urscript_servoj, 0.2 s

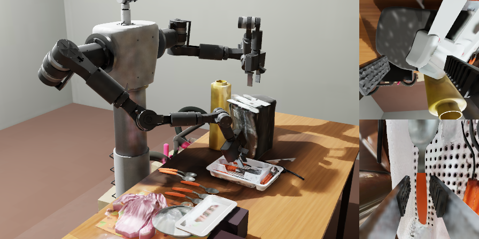R joints -45 111 40 -43 25 61 51, 533 163 32, 27 37 -89, -1 -92 -38, 28. L joints 6 54 129 103 82 137 -67, 459 398 352, -1 -2 -100, -1 -100 2, 80. Camera 1299 -1473 894, -53 78 -34, 83 56 0
servoj([-0.7923, 1.9321, 0.7011, -0.7482, 0.4337, 1.0583, 0.8931]) # right
rq_move(167) # right
servoj([0.1052, 0.9339, 2.2446, 1.7929, 1.4357, 2.3892, -1.1705]) # left
rq_move(0) # left

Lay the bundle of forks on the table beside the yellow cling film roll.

servoj([-0.7808, 1.9082, 0.6862, -0.8409, 0.4446, 1.1352, 0.9306]) # right
rq_move(163) # right
servoj([0.1099, 0.9312, 2.2441, 1.7979, 1.4364, 2.3871, -1.1713]) # left
